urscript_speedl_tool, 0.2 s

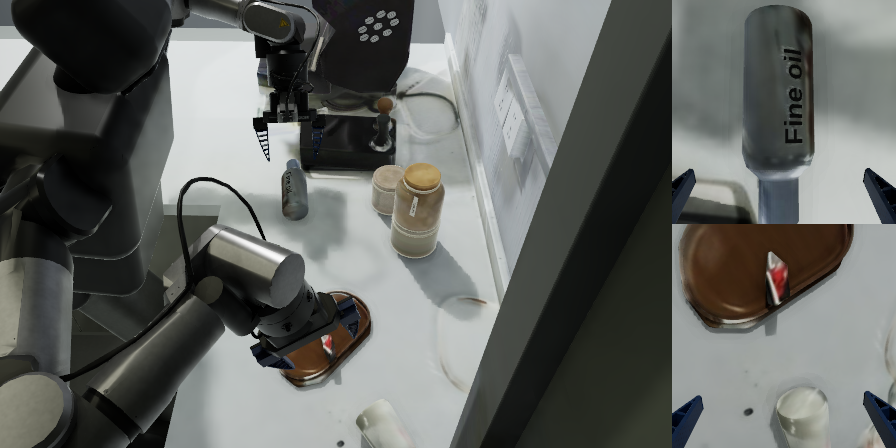R -22 764 470, 28 94 18, 89 -32 32, 100. L -102 825 1018, 4 87 -50, -100 -1 -9, 100. Camera 912, 0 72 70, 100 0 0

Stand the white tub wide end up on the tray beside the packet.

speedl(in_tool([-0.221, 0.075, 0.162, 0.09, -0.56, -0.48]), a=5) # right
rq_move(1) # right
speedl(in_tool([0.000, 0.000, 0.000, 0.00, 0.00, 0.00]), a=5) # left
rq_move(2) # left
